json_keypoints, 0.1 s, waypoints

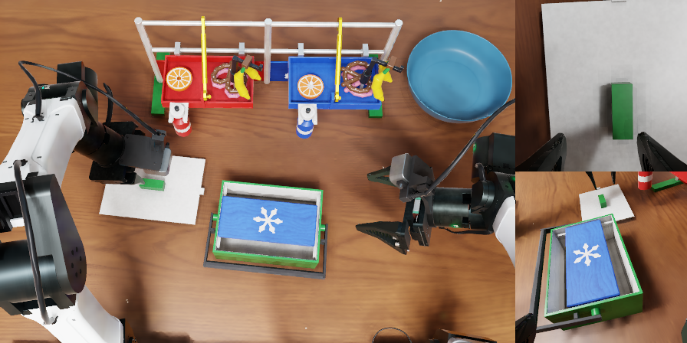R 242 -136 156, 18 88 -44, 94 -28 -19, 87. L 328 248 64, 0 -33 -94, -99 13 -4, 44. Camera 28 32 901, 33 1 -94, 1 -100 -1
{"right": {"points": [220.5, -241.5, 208.8, 191.2, -120.6, 166.2, 292.3, -150.8, 146.4]}, "left": {"points": [328.1, 287.5, 177.3, 295.9, 252.1, 62.6, 359.7, 243.6, 65.4]}}

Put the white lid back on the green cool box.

{"right": {"points": [220.1, -242.1, 208.4, 190.7, -121.3, 166.1, 291.3, -151.6, 145.1]}, "left": {"points": [319.8, 281.7, 157.3, 283.4, 244.2, 44.6, 346.6, 237.4, 44.5]}}
